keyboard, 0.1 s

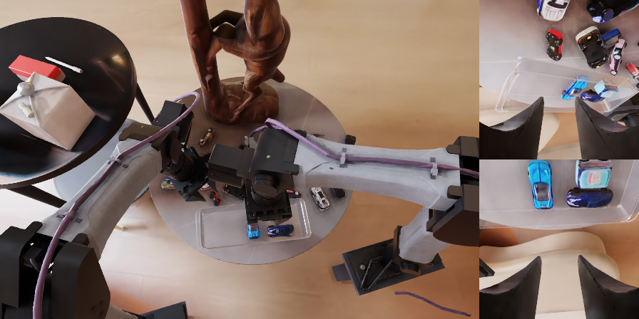R 56 612 146, 2 100 3, 99 -2 10, 38. L -78 644 223, 26 96 8, 78 -26 56, 33. Camera 738, 0 90 43, 100 0 0

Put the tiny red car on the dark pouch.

R> r1 x1 L> d1 f4 w1 x1
